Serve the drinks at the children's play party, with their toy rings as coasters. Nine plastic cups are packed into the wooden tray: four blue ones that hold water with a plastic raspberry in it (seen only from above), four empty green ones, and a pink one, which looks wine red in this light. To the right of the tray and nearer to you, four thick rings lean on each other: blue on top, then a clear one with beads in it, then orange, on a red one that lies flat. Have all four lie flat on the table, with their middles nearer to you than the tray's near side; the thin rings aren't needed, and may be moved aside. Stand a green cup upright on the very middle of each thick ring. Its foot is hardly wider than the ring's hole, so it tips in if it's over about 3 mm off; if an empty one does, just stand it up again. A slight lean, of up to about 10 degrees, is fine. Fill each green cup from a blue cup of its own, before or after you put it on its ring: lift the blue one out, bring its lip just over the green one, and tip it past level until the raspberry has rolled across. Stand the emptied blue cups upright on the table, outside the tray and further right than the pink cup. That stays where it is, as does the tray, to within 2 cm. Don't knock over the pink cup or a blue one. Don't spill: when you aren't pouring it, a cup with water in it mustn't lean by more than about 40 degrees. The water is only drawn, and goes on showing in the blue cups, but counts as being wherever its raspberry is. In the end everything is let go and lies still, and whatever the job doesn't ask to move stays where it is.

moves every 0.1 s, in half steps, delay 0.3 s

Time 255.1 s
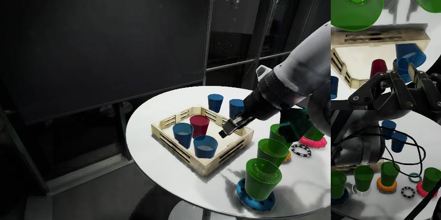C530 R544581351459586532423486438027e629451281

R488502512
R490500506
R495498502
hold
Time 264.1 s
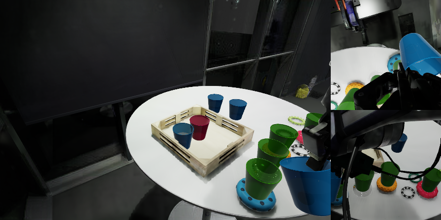C530 R572569305490599490403488477005e665442259

R483512521452496484495
R484512524452496484495
R484512524450496483495
R486514524451496481495
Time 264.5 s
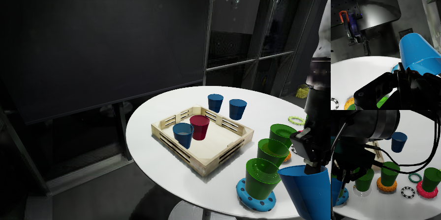C530 R573572304497595469402490480005e654442264

R487514527450496480495
R486514529449496482495
R488512530449498482495
R488512530449498482495
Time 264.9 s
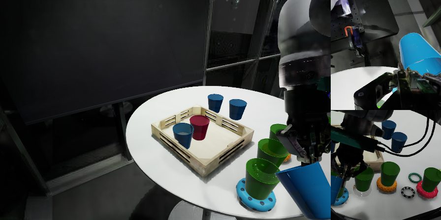C530 R572572305504584446402493482005e639446272

R488512530449498482495
R488510530448498484495
R486508529448498484495
R487508527451498486495
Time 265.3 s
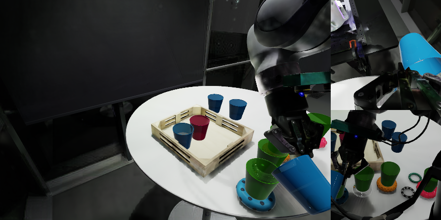C530 R571572307511567427402497483005e623454281

R486506524454498485495
R487506523458498486495
R487502523460498487495
R489502523461498488495
